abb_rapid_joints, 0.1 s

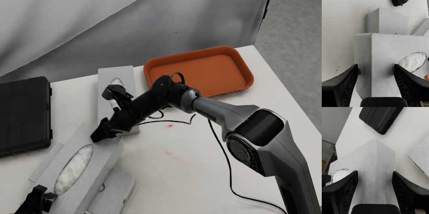R joints 32 135 -102 65 56 -43, 418 71 112, 1 83 -55, 53 -47 -70, 58. L joints -5 64 -25 -37 25 -25, 252 227 116, 54 -25 -80, 60 -55 58, 62. Camera 29 18 733, 56 -17 -81, -28 -96 0
T_ROB_R: MoveAbsJ [31.5,135.2,-102.0,64.8,55.6,-42.9], vmax, fine, tool0;
T_ROB_R: g_MoveTo 58.0;
T_ROB_L: MoveAbsJ [-5.4,64.3,-25.0,-36.8,25.2,-25.0], vmax, fine, tool0;
T_ROB_L: g_MoveTo 62.3;

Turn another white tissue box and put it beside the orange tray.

T_ROB_R: MoveAbsJ [32.0,134.5,-100.5,65.4,54.3,-44.0], vmax, fine, tool0;
T_ROB_R: g_MoveTo 44.5;
T_ROB_L: MoveAbsJ [-6.7,65.5,-26.0,-36.4,24.6,-27.0], vmax, fine, tool0;
T_ROB_L: g_MoveTo 48.5;
